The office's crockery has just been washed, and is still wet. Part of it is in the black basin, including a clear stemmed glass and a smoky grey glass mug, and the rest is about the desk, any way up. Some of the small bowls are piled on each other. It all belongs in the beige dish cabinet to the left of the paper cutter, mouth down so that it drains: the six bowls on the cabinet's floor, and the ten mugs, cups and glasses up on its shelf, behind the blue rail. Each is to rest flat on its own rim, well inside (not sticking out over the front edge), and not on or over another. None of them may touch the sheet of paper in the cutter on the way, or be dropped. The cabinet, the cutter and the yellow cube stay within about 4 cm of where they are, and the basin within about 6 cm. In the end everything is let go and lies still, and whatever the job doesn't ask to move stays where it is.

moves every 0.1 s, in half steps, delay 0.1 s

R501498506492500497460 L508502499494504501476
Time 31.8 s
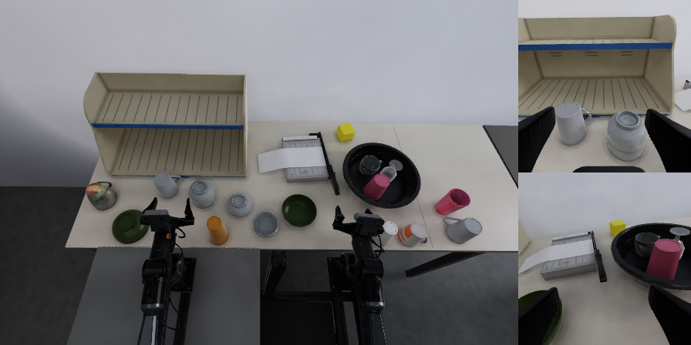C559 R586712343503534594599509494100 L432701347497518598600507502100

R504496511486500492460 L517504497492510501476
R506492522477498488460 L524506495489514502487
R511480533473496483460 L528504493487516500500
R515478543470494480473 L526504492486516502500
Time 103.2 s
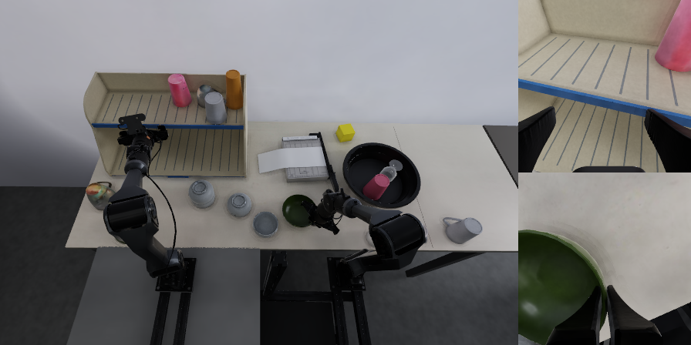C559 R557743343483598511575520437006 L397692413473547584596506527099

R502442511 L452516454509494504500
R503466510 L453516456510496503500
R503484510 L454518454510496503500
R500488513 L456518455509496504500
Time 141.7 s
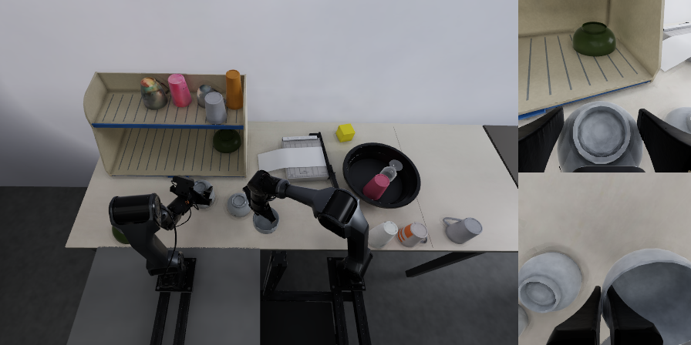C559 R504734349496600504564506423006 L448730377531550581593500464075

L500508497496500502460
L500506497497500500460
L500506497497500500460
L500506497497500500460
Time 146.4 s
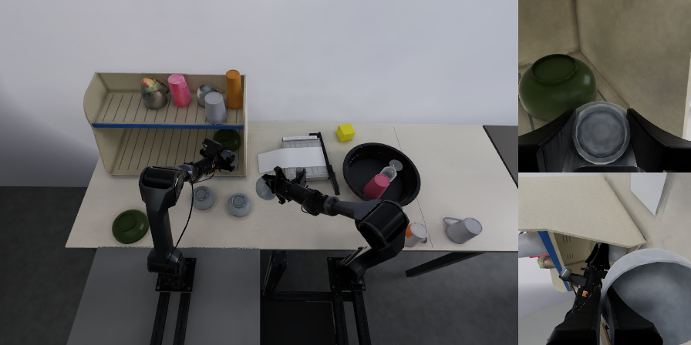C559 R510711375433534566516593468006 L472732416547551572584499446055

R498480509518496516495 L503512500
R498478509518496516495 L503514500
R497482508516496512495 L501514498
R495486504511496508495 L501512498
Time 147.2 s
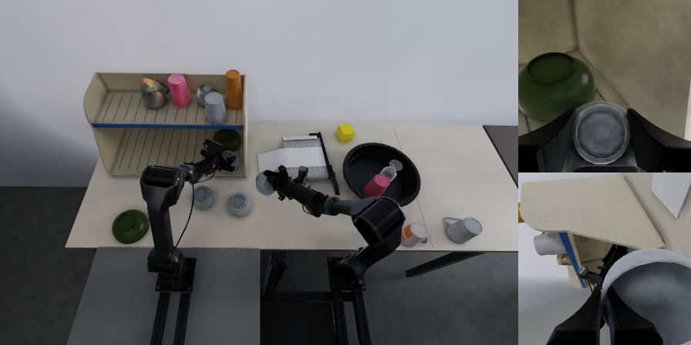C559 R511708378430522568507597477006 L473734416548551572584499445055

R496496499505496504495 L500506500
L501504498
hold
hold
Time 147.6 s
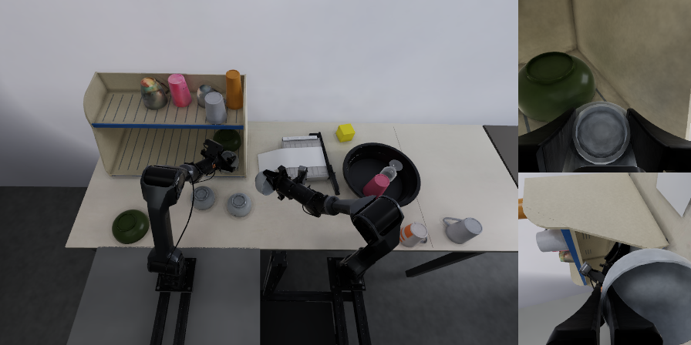C559 R510707378429519568507598479006 L473734416548551572583499445055

hold
hold
hold
hold
hold
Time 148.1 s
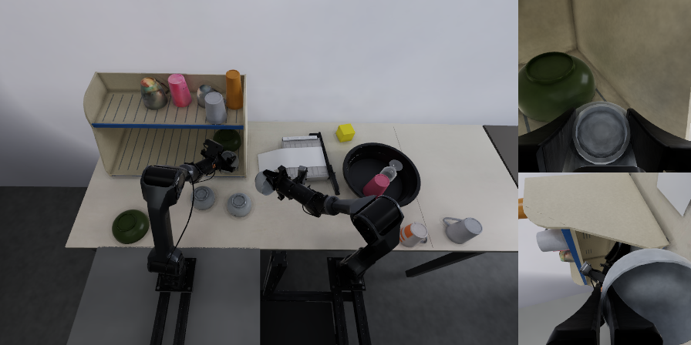C559 R510707378429519568506598479006 L473734416548551572583500445055

L498502499500500500520
L498502499500500500520
L498502499500500500516
hold
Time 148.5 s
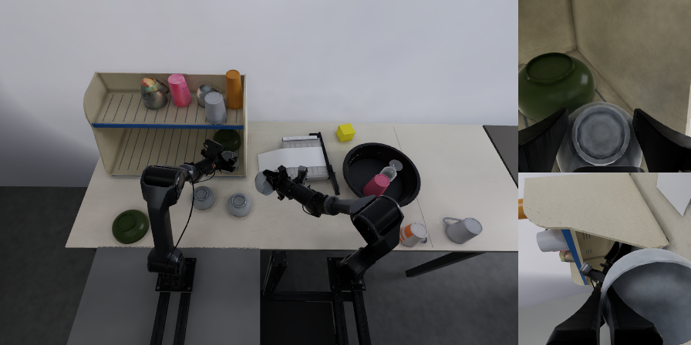C559 R510707378429519568506598479006 L473734416548550572583500444072

L500504497
hold
hold
L498484493497498500500
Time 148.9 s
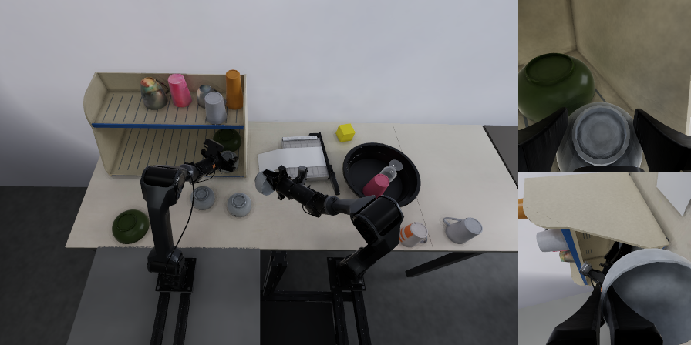C559 R510707378429519568506598479006 L473734416548550572583500444073

L495466486
L493450475490484497500
L493444465484472495500
L497458460476462492500
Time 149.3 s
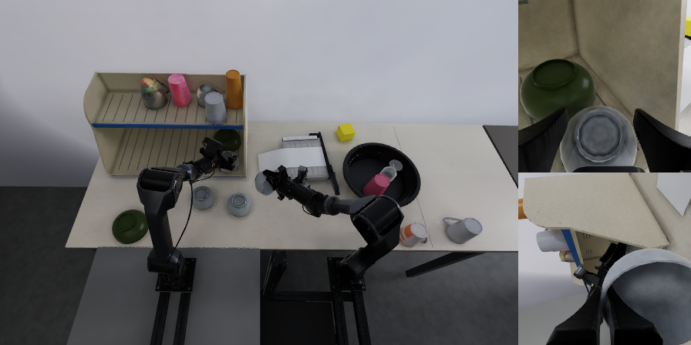C559 R510707378429519568506598479006 L473728415546551573585499447073

L501470458471458489500
L503484460468458486500
L505490459467460483500
L510498460464462481508
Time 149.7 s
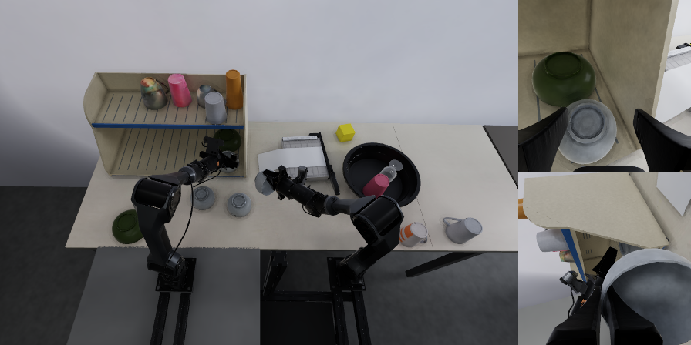C559 R510707378429519568506598479006 L474723409533559573593490466073

L513498462463464480508
L518496469464466478500
L522494474463468475500
L522496477462470474500
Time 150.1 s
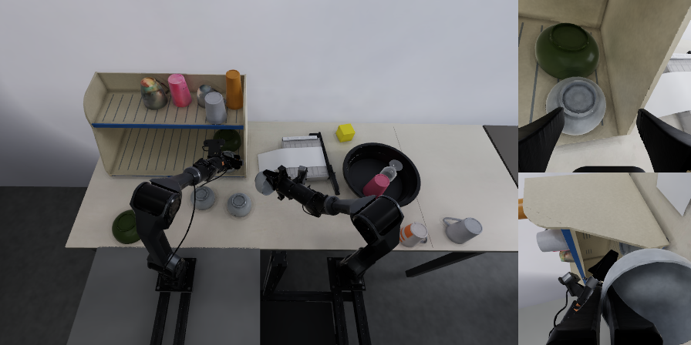C559 R510707378429519568506598479006 L476723403526570567596476488080

L526500475460474473500
L528500476460478473500
L528502476460482473500
L527506477459484472500
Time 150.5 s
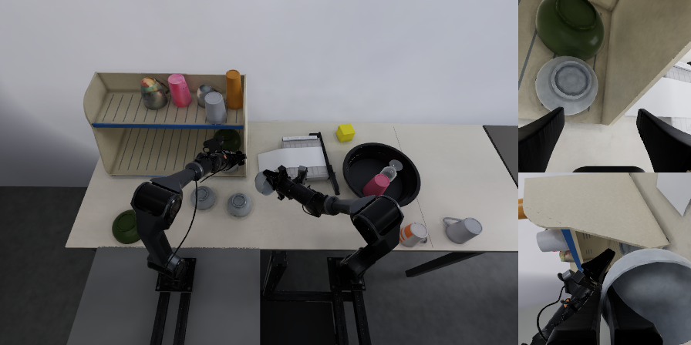C559 R510707378429519568506598479006 L479723401527578556592462509080

L525508476459484472500
L524508478460484470500
L525506476460486470500
L525504476459486467500
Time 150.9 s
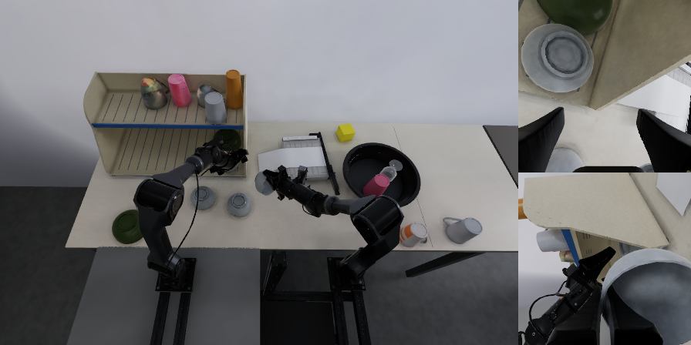C559 R510707378429519568506598479006 L483724398534584543585453524080

L528502476459488467500
L528502476461490466500
L528502476461490466500
L529502477461490466500
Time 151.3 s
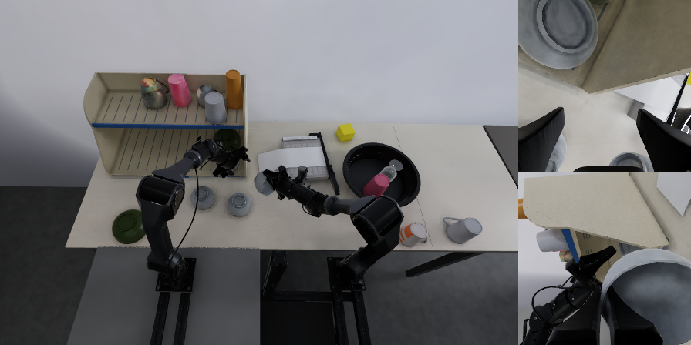C559 R510707378429519568506598479006 L486724395545584529573446542080

L528500479462492467500
L522496484472496474500
L519494484473496475500
L520494483472496474500
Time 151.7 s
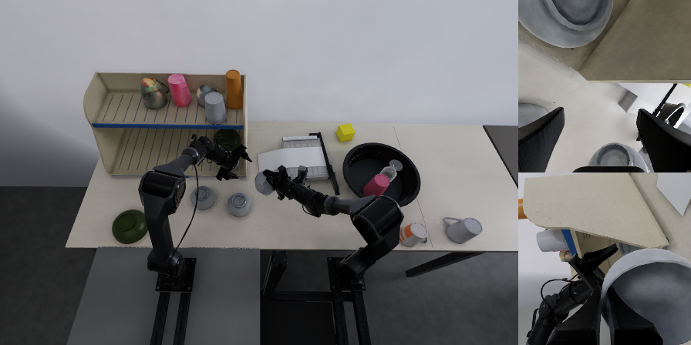C559 R510707378429519568506598479006 L490726393557580517560445557080

L521494485475496477500
L521492485473494473500
L523490485470494470500
L520488487475496474500
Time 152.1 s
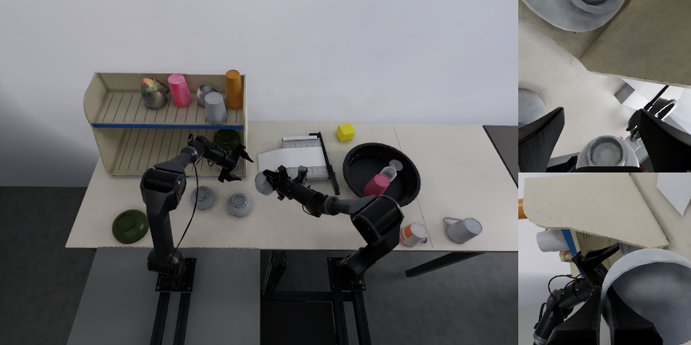C559 R510707378429519568506598479006 L492726392566575509552446567080

L514488491483498483500
L509488492492500491500
L508488493495500494500
L506490495496500495500
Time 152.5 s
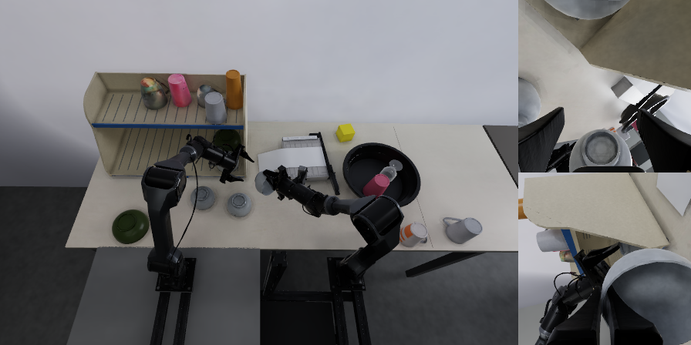C559 R510707378429519568506598479006 L493726391571570505547448571080

L506490495496500495500
L505492494
L504494495
L501496498
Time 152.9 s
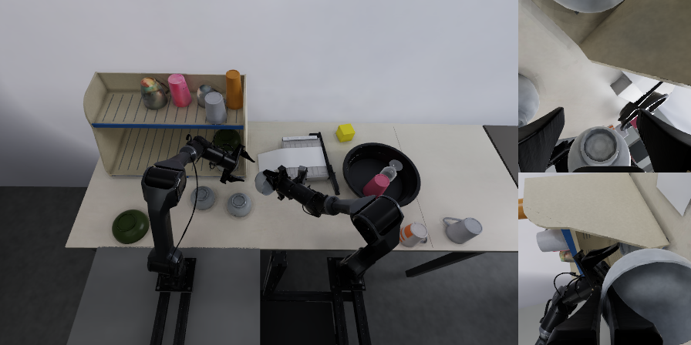C559 R510707378429519568506598479006 L494725391572569504546448572080

hold
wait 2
L516498489
L531498478498502499500
L543498469
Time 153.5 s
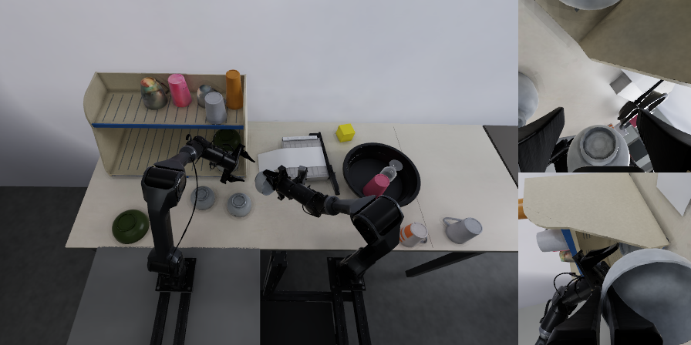C559 R510707378429519568506598479006 L495725390573569504545448573080

L547500467
L535502476
L527502480
L523502482
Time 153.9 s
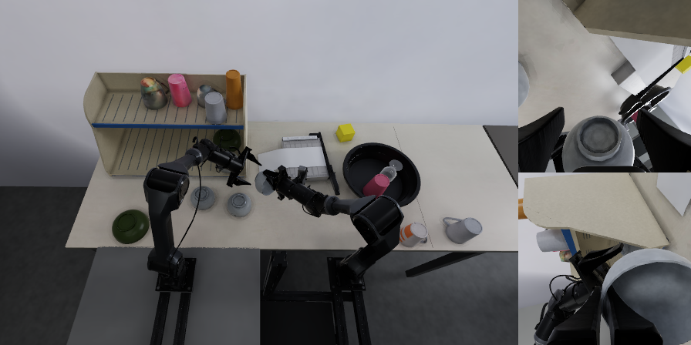C559 R510707378429519568506598479006 L501724386573568502546448572080

L522502484
L521502485
L518504486
L517504487
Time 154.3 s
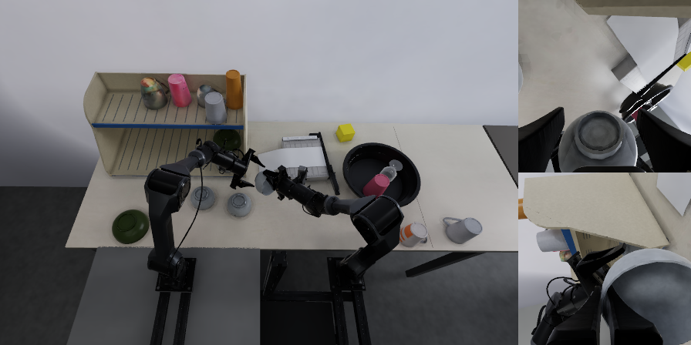C559 R510707378429519568506598479006 L504724384573568502546448572080

L513504490
L513504490
L513504490500500500500
L509504492
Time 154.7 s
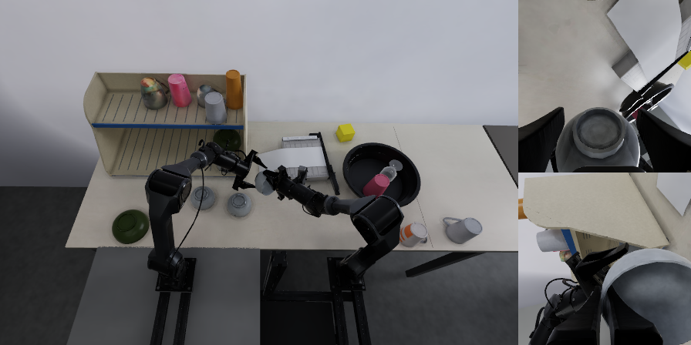C559 R510707378429519568506598479006 L507724382573568503545448573080

L505504494
L502506494
L502506494
L501506496502500501460
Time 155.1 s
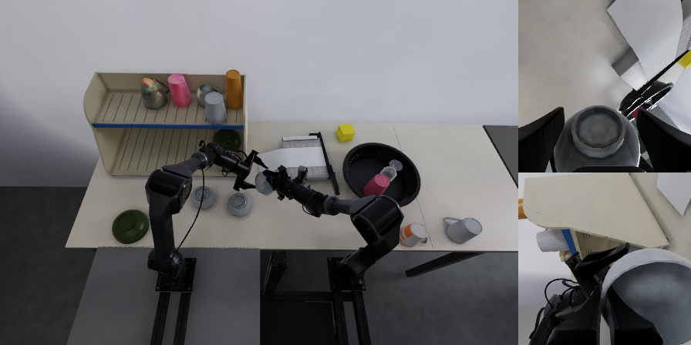C559 R510707378429519568506598479006 L507724382574568502545448573080

L502504497502500501460
L501502498502500501460
L500500500502500501460
L500500500502502501460
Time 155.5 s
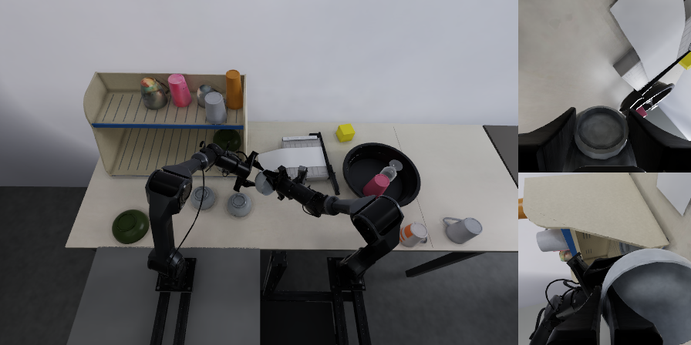C559 R510707377429519567506598479006 L507724381574568503545449573055

L502500501502502501460
L502500501
L500500500
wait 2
R500500500498500499521
R500500500500500500521
R500500500500500500515
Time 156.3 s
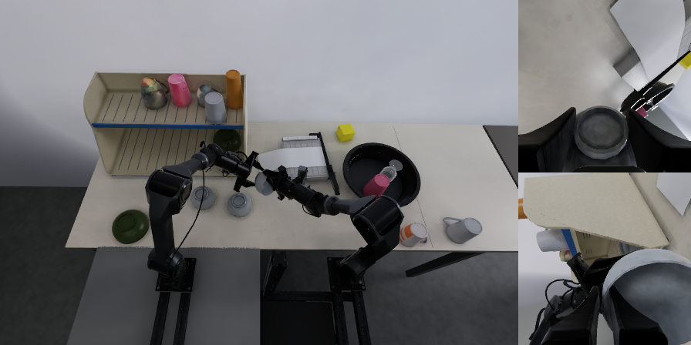C559 R510707377429519568506598479011 L507724381573568503545449573055

hold
L500496503
L500496503
L500496503
L500496503
hold
R517498487500502497500
R532496477501502496500
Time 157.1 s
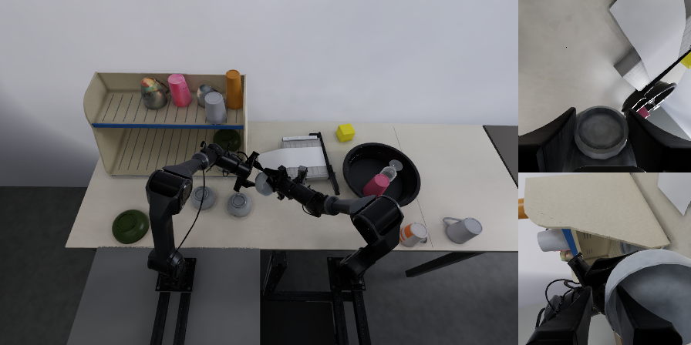C559 R510707377429518568506598479025 L507724381573569502547448572055

R555500466503504490500 L482502504508498506490
R569508461502506484500 L466502509515498513490
R575518466502506477500 L443504517527496525490
R575522473505508474500 L425506521536498532490
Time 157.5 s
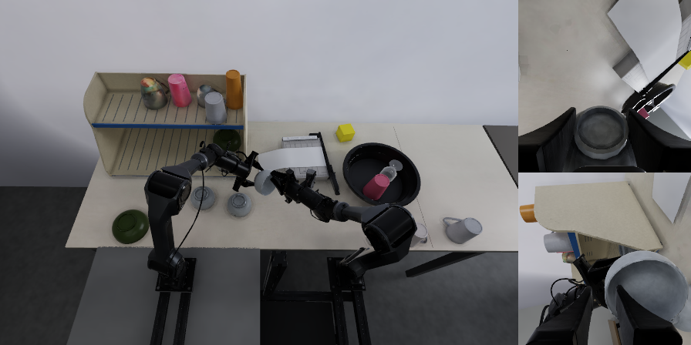C559 R518705373431520570509598481025 L506724382571570506547447570055

R573526482504508471540 L416506523541498535490
R571528485505508469540 L415506524541498535490
R570530490504510468540 L414504526540498537490
R569530491504510468528 L413502527541498538490
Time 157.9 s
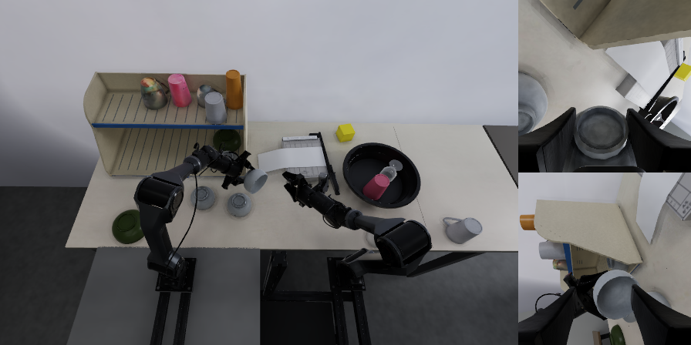C559 R530708371438527574521596483066 L494724385559578521556442560055

R569530494504510468515 L411500529543498536490
R570530497503510465505 L410498531544498538490
R568530498503508465500 L412496532544498538490
R568530498502508464500 L411492533544498538490
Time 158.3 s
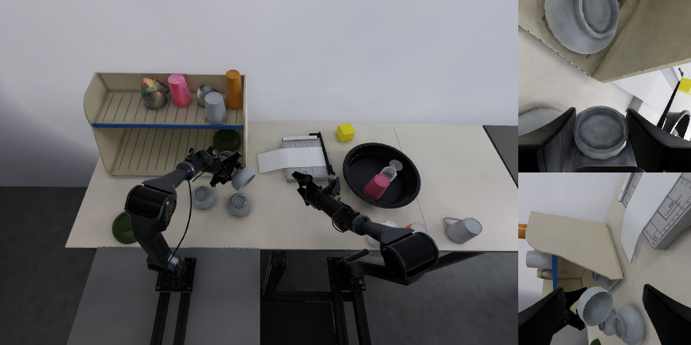C559 R541711371448534578535592484087 L482723388544582538566442548055

R567528497501508466500 L411488536544500538490
R567528497501510466500 L411484539544500538490
R567528497499510464500 L414480543544500538490
R568528498498510466500 L417476545546500539490
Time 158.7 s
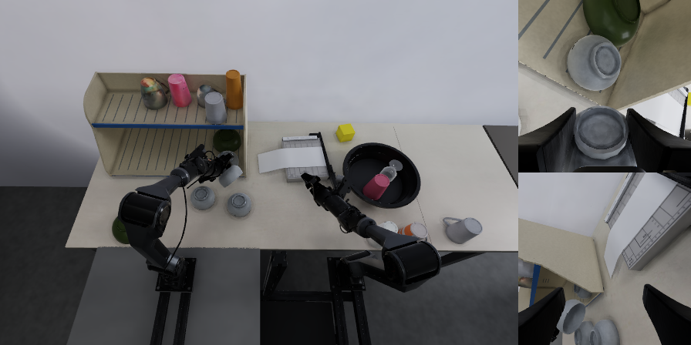C559 R550714371457540581548586483087 L470723392531579553575446538055

R571526498497510468500 L418476547546500539490
R570524497497510468500 L421474546546502539490
R569524494498508466500 L424476549545502540490
R568522493496506465500 L429478552545504540490
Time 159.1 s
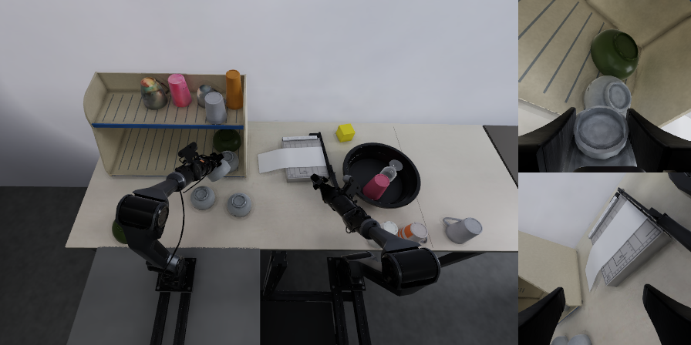C559 R563717372471546584563575480087 L457720399515570570585455526055

R569522494495508466500 L437488555543506542490
R568520493495508466500 L443502557541508543490
R569518494495506466500 L452510564541512543490
R569514494494508468500 L458512573542514541490
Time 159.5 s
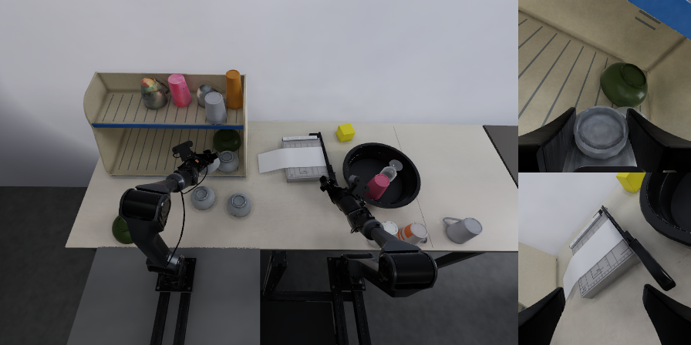C559 R573719372483551584574563476087 L447721408504556583593468517055

R569514494493508470500 L466514579540514540490
R568512496493506470500 L472512581540514537490
R570508497493506470500 L478508583539514534490
R567508497493504470500 L479508582537514530490
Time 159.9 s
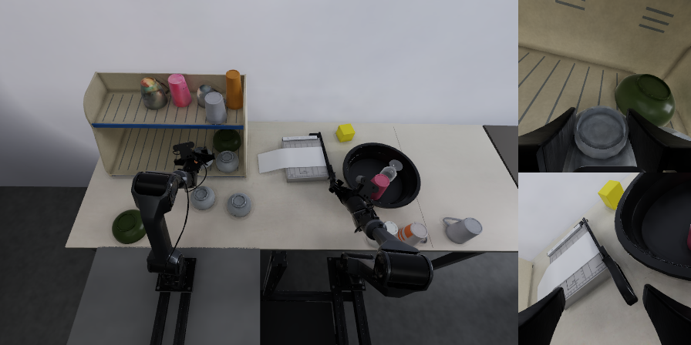C559 R585721372496555583581550471087 L440728419500543590599485508055

R568510496490504470500 L485508584529512524490
R568512496490504470500 L491504586523510517490
R568512493489504472500 L499498586516508512490
R568510493487504470500 L498500583513506510490
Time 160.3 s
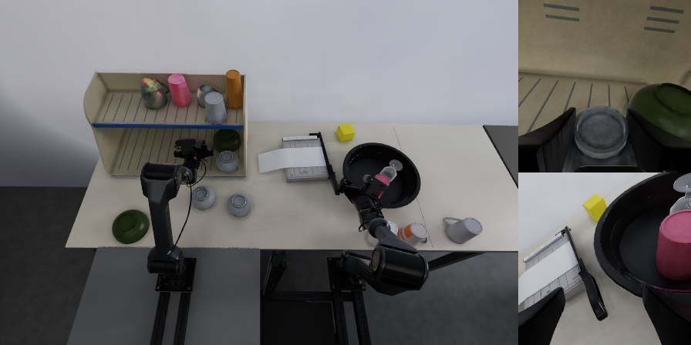C559 R596721372507557582587536467087 L437732432499533595600495502055

R568510496487504473500 L500504574508506506490
R567510497486502472500 L497506568505504506490
R568510498486502475500 L497508558504504505490
R567510500486502475500 L498510550502504504490
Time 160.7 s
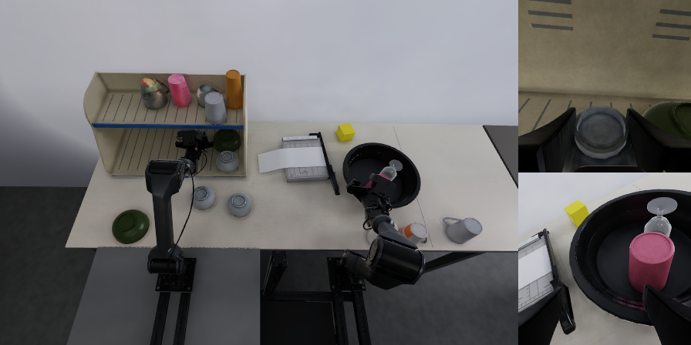C559 R607721371518559579591521464087 L436732445500529596600498501055

R562510501488500476500 L497510540
R553508502490500480500 L499510529
R546506502492500484500 L500508520
R528504503496500492500 L502510511
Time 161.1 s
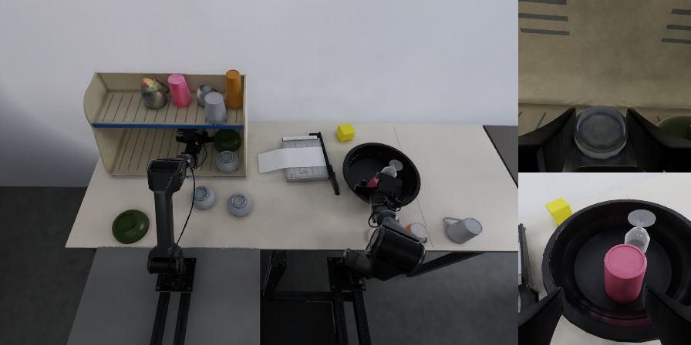C559 R616722372525561575593507463087 L436732452500528596600499501055

R522504504498500493500 L501510506498504503490
R519504504496500495500 L502512501
R521504505496498492500 L502514501
R521504505498500493500 L503514500
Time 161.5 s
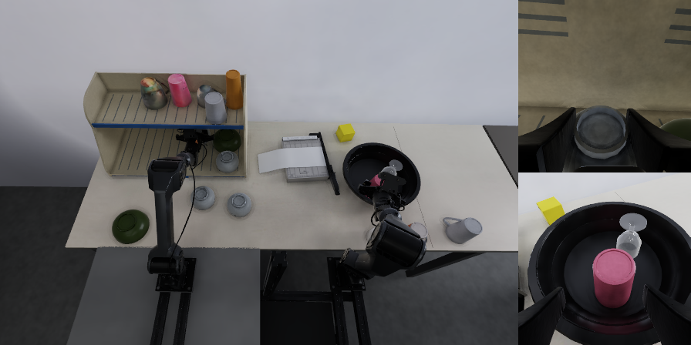C559 R620722372528561574593503463087 L435732453500528596600499500055

R519506504496500495500 L503514500
R519504504496500495500 L503516500
R518504503 L501516498
R512504501 L501516498
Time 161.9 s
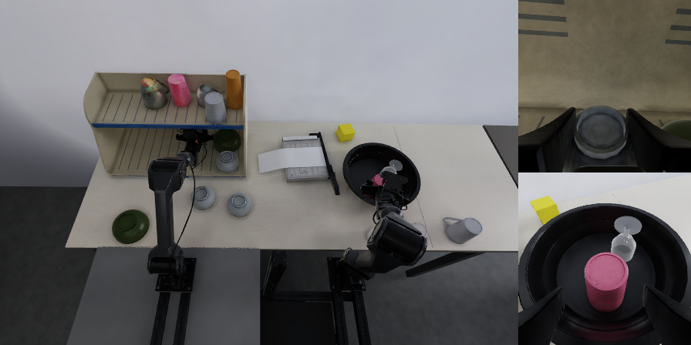C559 R624722372530561573593499463087 L435732454500528596600499500055

R506504502 L502516497
R500504503 L502516497
R500504503 L502516497
R500504503 L502516497
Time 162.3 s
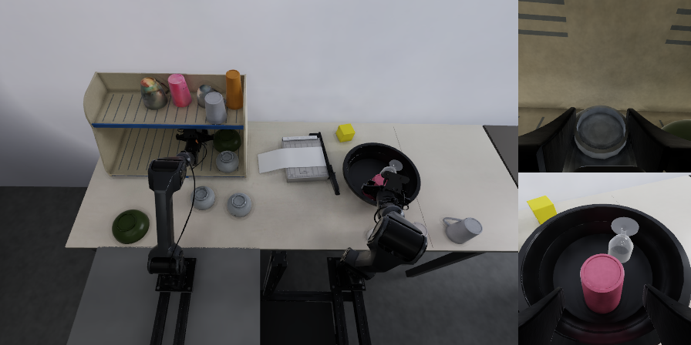C559 R625722372530562573593498463087 L435732454500528596600499500055

R500504503 L502514497
L502514497
L502512497
L501512496
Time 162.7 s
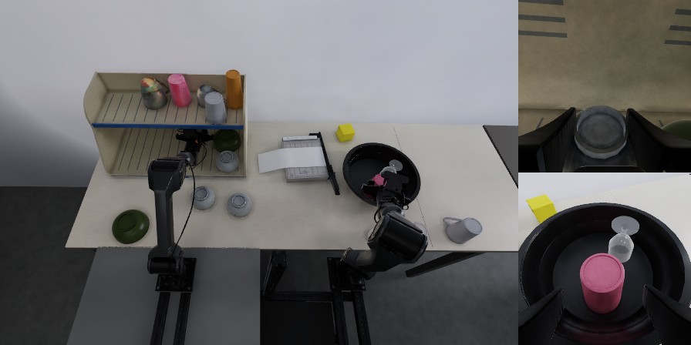C559 R625723373530562573593498463087 L436732454501527596600499499055

L501512496
L501512496
L501512496
L500510497
L500510497
L500510497
L500510497
L500508497
L500508497
L500508497
L500508497
L500508497
L500506497
L500508497
R503514510 L500506497497500500536
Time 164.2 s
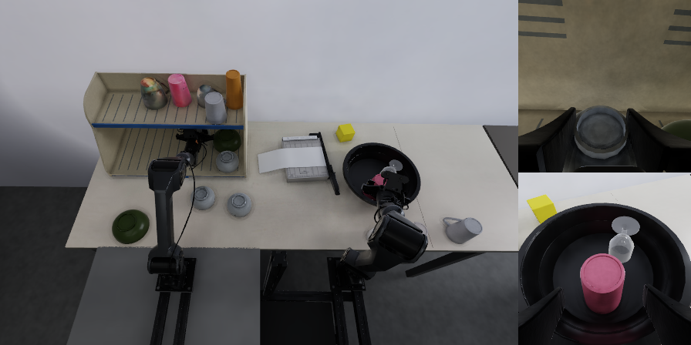C559 R625723373530562573593498463087 L436732454501527596600499499055

R507526520500498503500 L501506498497500500536
R510536530 L501504498498500499530
R512536534 L500490503501498498510
R513534532501498498500 L500474487507500498500
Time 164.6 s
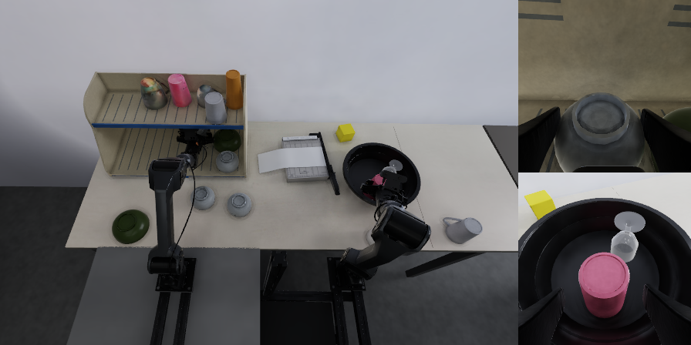C559 R626728376528563573593500464087 L436737453501531595600501498089

R510530530 L499470467508500499500
R508524526 L503476442508502499500
R506522522 L502476430510502500500
R505516516 L510478426507506500491
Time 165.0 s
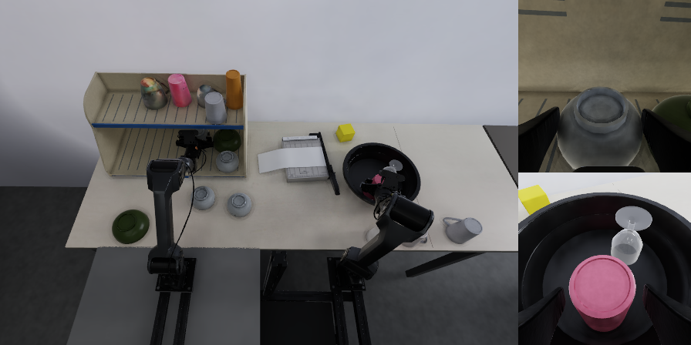C559 R628733380528563573593500464087 L436737446502531595600501498090

R504512515 L516478425507508500491
R501506508 L527462430507510500495
R501502506 L534438441513512500500
L538424446514512498500
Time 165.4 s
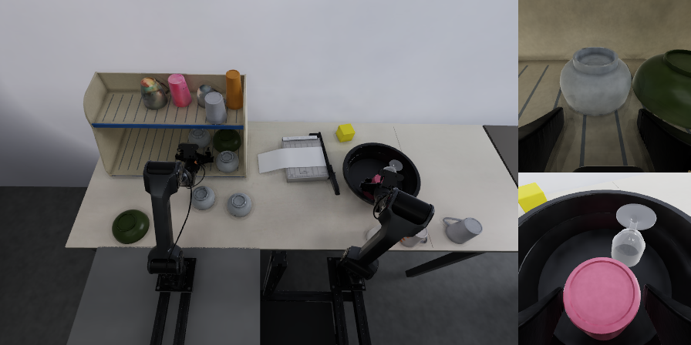C559 R629735382528563573593500464087 L437743430505539592600503493082

L544422448513514500500
R497498500500498500460 L545426446511514498500
R497500500500498500460 L546430444510516500500
R499500502500500500460 L548432446508516499500
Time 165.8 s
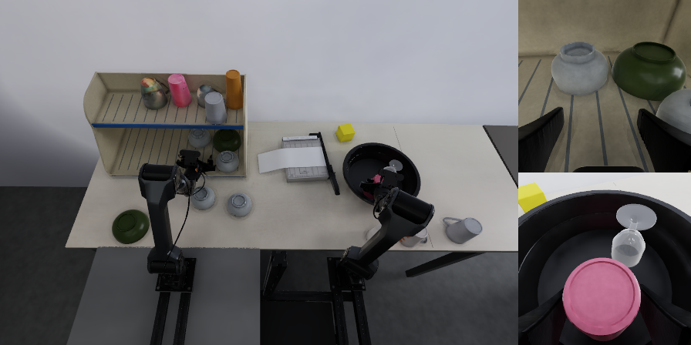C559 R629736382528563573593500464070 L443739417511542590599504486082

R496500502500498500460 L551434448508516499500
R499498502500500500460 L557436450508516499500
R500500500500500500460 L560440450506518499500
R499482502 L561444451506518499500
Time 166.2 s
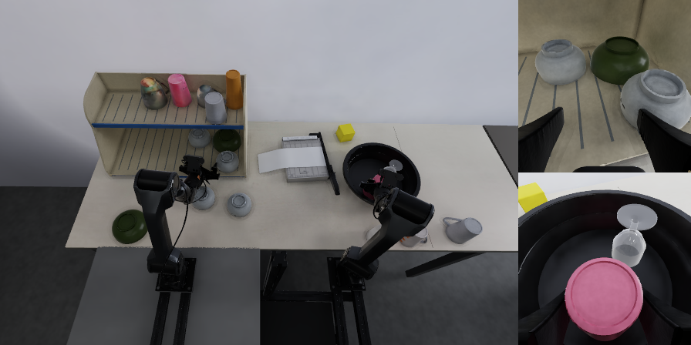C559 R628736382528563573594500465066 L449736407517545587598504478082

R499464502 L561446451504518498500
R500442500501502498490 L561448451505518496500
R500430497 L561450451505518496500
R499450494 L561452448505520496500
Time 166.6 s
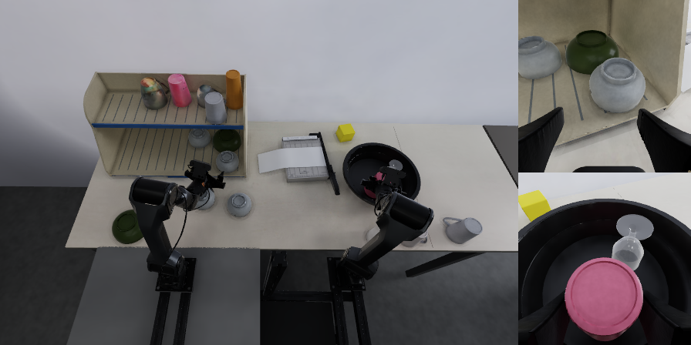C559 R629730383528562573593500464066 L459733394526550582594505466082

R499474494 L558452446504520495500
R499492494 L557456443505520494500
R500494497 L557458443503520492500
R501492498 L560460445503520492500
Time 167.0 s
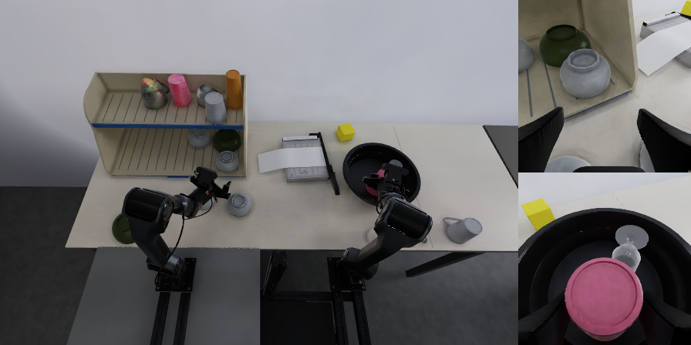C559 R628726383528562573593500464066 L467731383535554576589505455082

R501494498 L562460446502520494500
R501494498 L560462450502520494500
L554462458503518492500
L547464467503514490500
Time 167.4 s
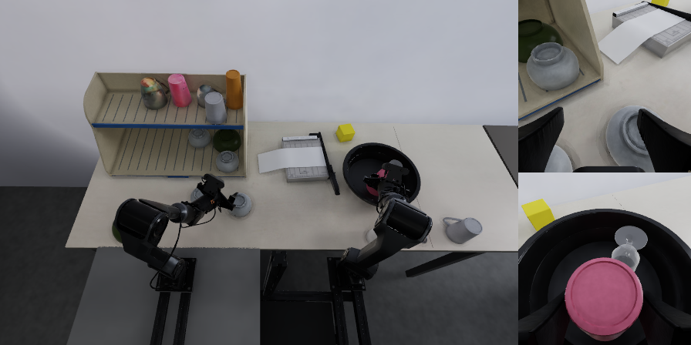C559 R628725382529562573593499464066 L475730371543559569583505444082

L533464485506508489500
L530464490506506489500
L529464491507506490500
L529464491507506490500
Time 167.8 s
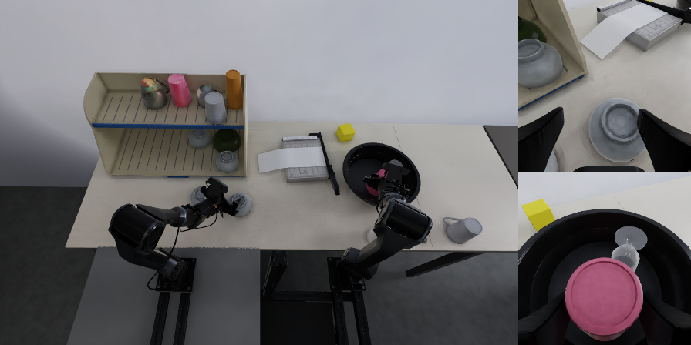C559 R628725382529562573593499464066 L479730366547561564579503439082

L526464495506504489500
L525464496506504489500
L527464497507502488500
L527464497508504489500
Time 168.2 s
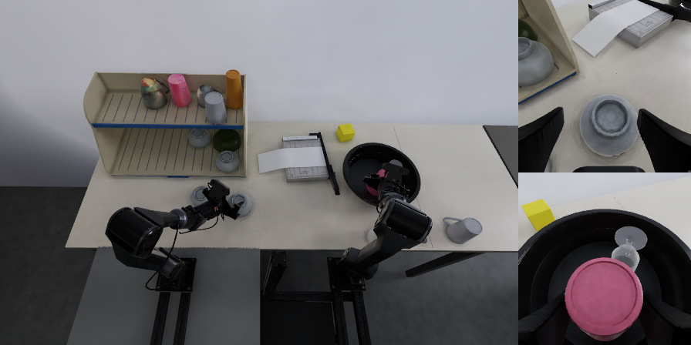C559 R628725382529562573593499464066 L481729363549562561577503436082

L526464499508504489500
L519464504508500489500
L516464509508498489500
L514464511508498489500
